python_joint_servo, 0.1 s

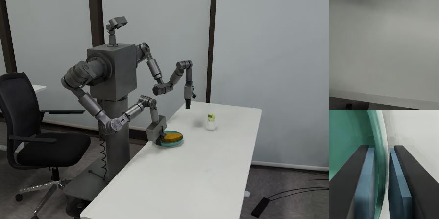R joints 129 -101 26 81 34 -91 -100, 321 -65 34, 3 25 -97, -16 -95 -25, 6. L joints -122 -103 117 -106 -6 138 -46, 397 295 167, 2 -2 -100, 20 -98 2, 82. Camera 951 -1673 877, -33 88 -34, 94 35 0
right.servo_j([2.248, -1.755, 0.454, 1.408, 0.601, -1.595, -1.754])
right.gripper.move(0.006)
left.servo_j([-2.124, -1.800, 2.045, -1.842, -0.109, 2.405, -0.797])
left.gripper.move(0.082)

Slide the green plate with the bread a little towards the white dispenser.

right.servo_j([2.247, -1.767, 0.445, 1.391, 0.597, -1.587, -1.742])
right.gripper.move(0.000)
left.servo_j([-2.127, -1.936, 2.157, -1.706, -0.053, 2.345, -1.007])
